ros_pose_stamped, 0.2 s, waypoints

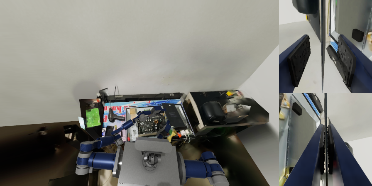R 423 -218 159, 85 -47 -22, 3 -37 93, 2. L 545 -182 167, 39 -85 -36, -6 37 -93, 34. Camera -90 54 1206, 64 4 -77, 7 -100 1
right_pose: {position: {x: 0.4229, y: -0.2176, z: 0.1588}, orientation: {x: 0.725, y: 0.288, z: 0.397, w: 0.484}}
right_gripper: {position: 0.0023}
left_pose: {position: {x: 0.5454, y: -0.1815, z: 0.1669}, orientation: {x: -0.138, y: 0.813, z: -0.545, w: 0.149}}
left_gripper: {position: 0.0343}

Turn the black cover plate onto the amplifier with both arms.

right_pose: {position: {x: 0.4229, y: -0.2176, z: 0.1588}, orientation: {x: 0.724, y: 0.289, z: 0.397, w: 0.484}}
right_gripper: {position: 0.0000}
left_pose: {position: {x: 0.5486, y: -0.1897, z: 0.1668}, orientation: {x: -0.138, y: 0.813, z: -0.545, w: 0.149}}
left_gripper: {position: 0.0268}
